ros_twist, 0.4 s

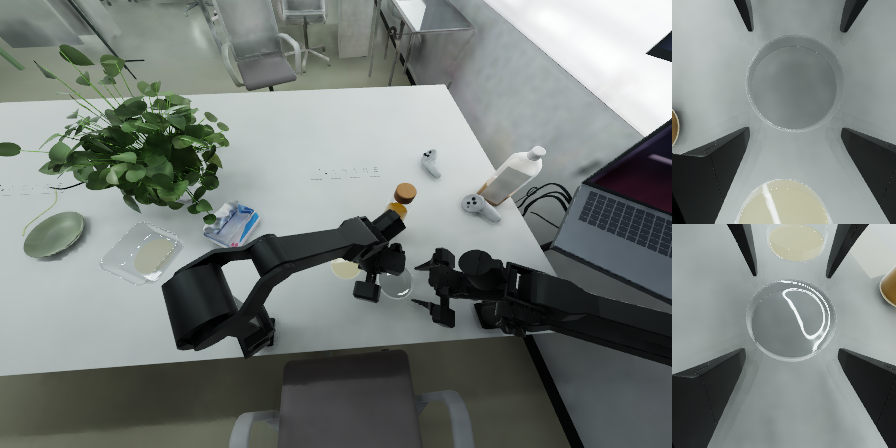R 90 -122 37, 22 61 -76, 94 -33 1, 86. L 129 -17 35, -15 -38 -91, -94 34 1, 86. Camera -1 114 603, 46 -3 -88, -7 -100 0

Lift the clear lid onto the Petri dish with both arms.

right_twist: {linear: {x: 0.001, y: 0.003, z: -0.025}, angular: {x: 0.00, y: 0.00, z: 0.00}}
right_gripper: {position: 0.086}
left_twist: {linear: {x: -0.002, y: -0.008, z: -0.014}, angular: {x: 0.00, y: 0.00, z: 0.00}}
left_gripper: {position: 0.086}
